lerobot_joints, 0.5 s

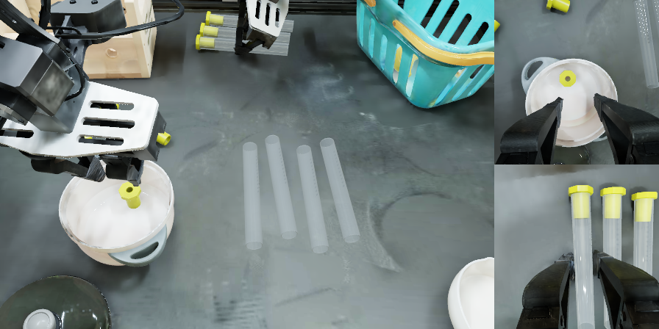R joints -36 33 -1 12 32 -40, 307 3 14, 17 42 -89, 98 -9 15, 18. L joints -12 0 31 23 54 -105, -12 124 86, 28 -18 -94, -19 -97 13, 31. Camera -266 1 426, 62 -2 -78, 0 -100 2
{"right_j1.pos": -36.2, "right_j2.pos": 32.8, "right_j3.pos": -1.4, "right_j4.pos": 12.1, "right_j5.pos": 31.9, "right_j6.pos": -40.2, "right_grip.pos": 28, "left_j1.pos": -11.7, "left_j2.pos": -0.3, "left_j3.pos": 30.8, "left_j4.pos": 22.5, "left_j5.pos": 54.0, "left_j6.pos": -105.2, "left_grip.pos": 48}

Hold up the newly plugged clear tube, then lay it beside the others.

{"right_j1.pos": -36.2, "right_j2.pos": 32.7, "right_j3.pos": -1.3, "right_j4.pos": 12.1, "right_j5.pos": 31.8, "right_j6.pos": -40.2, "right_grip.pos": 0, "left_j1.pos": -12.4, "left_j2.pos": 0.5, "left_j3.pos": 32.0, "left_j4.pos": 24.5, "left_j5.pos": 53.6, "left_j6.pos": -107.7, "left_grip.pos": 47}
